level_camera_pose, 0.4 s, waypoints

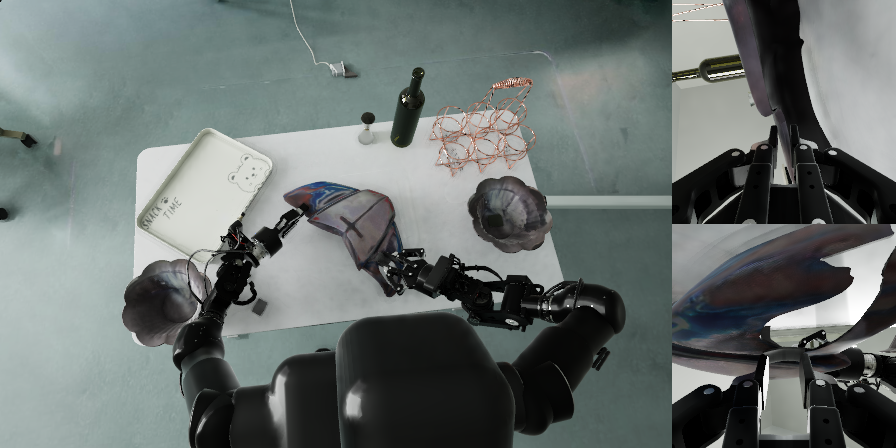R 117 1082 251, -77 42 48, -55 -6 -83, 27. L -103 1091 396, 66 19 73, -23 97 -5, 14. Camera 1166, -1 95 31, 100 1 0
R529771313423542548445494417027 L474773349566519573477597495014

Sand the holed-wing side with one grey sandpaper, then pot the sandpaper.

R533772317428542555436492423000 L475775348566522572475596493000
